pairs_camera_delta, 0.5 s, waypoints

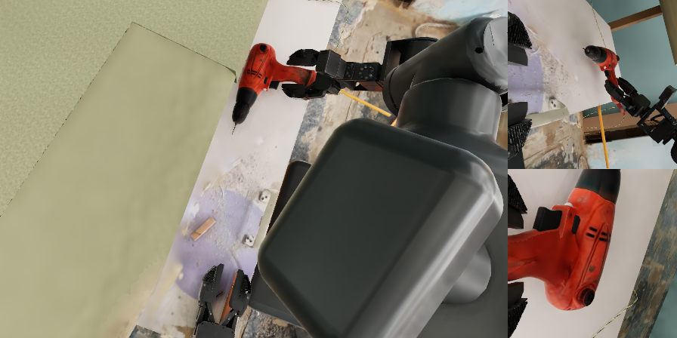R 92 -265 861, -75 -23 63, 21 -97 -10, 54. L -55 239 713, 24 -87 43, 93 34 17, 37. Camera 845, 0 -20 -98

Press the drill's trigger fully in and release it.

R: position x=-42 y=+57 z=-25 rotation rx=+1.2 ry=-4.4 rz=+0.4 grip=-40 | L: position x=+9 y=-75 z=+12 rotation rx=+2.1 ry=-18.0 rz=+6.5 grip=+1
